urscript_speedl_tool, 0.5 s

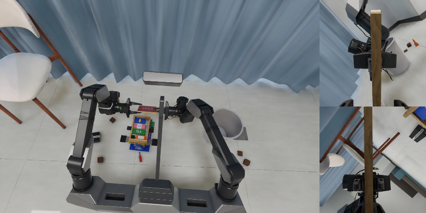R -14 951 510, -100 -9 3, -8 65 -76, 6. L -109 937 512, 96 24 10, -8 65 -76, 44. Camera 1284, 2 87 49, 100 -2 0

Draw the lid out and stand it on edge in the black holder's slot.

speedl(in_tool([0.001, -0.003, 0.000, 0.00, 0.01, -0.02]), a=5) # right
rq_move(255) # right
speedl(in_tool([-0.003, 0.001, 0.001, 0.01, -0.01, 0.01]), a=5) # left
rq_move(255) # left
